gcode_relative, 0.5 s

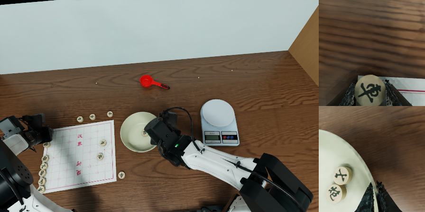R 321 -39 98, 66 10 -74, -13 -96 -25, 6. L 403 468 21, 58 5 -81, 10 -100 1, 25. Camera 23 -15 813, 50 -3 -87, -10 -99 -2

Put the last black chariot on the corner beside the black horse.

T1 G91 G1 X0.0 Y0.0 Z0.0 A0.0 B0.0 C0.0 S0.0
T2 G91 G1 X3.3 Y2.3 Z16.0 A0.8 B-1.9 C0.7 S36.0
